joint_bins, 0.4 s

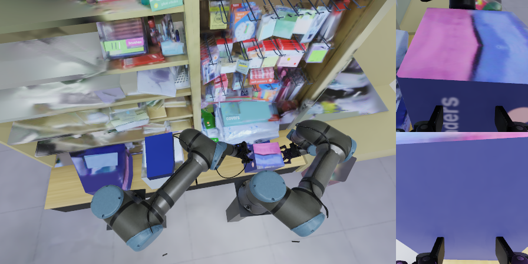R joints -137 -191 -55 -72 123 207, 343 -631 345, 0 84 -55, 100 1 1, 60. L joints -133 -192 -62 22 55 35, 343 -427 433, -3 -78 -62, -100 3 1, 60. Camera -154 -39 1804, 47 -2 -88, -9 -100 -2

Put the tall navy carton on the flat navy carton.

125 130 133 121 125 126 175 124 131 133 124 130 123 175
